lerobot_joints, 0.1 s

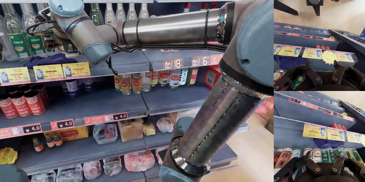R joints 134 -102 111 -149 -115 25, 385 92 734, 80 16 -58, -16 99 6, 86. L joints 72 -127 111 -101 -81 -15, 367 361 724, 50 0 -87, 0 100 0, 88. Camera -311 30 929, 79 -29 -54, -34 -94 0
{"right_j1.pos": 133.6, "right_j2.pos": -101.9, "right_j3.pos": 111.1, "right_j4.pos": -149.0, "right_j5.pos": -115.3, "right_j6.pos": 24.8, "right_grip.pos": 98, "left_j1.pos": 71.8, "left_j2.pos": -127.2, "left_j3.pos": 110.9, "left_j4.pos": -101.4, "left_j5.pos": -81.2, "left_j6.pos": -15.4, "left_grip.pos": 100}

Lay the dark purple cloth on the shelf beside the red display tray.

{"right_j1.pos": 129.3, "right_j2.pos": -96.2, "right_j3.pos": 107.8, "right_j4.pos": -147.0, "right_j5.pos": -110.4, "right_j6.pos": 25.4, "right_grip.pos": 98, "left_j1.pos": 71.8, "left_j2.pos": -127.2, "left_j3.pos": 110.9, "left_j4.pos": -101.4, "left_j5.pos": -81.2, "left_j6.pos": -15.4, "left_grip.pos": 100}
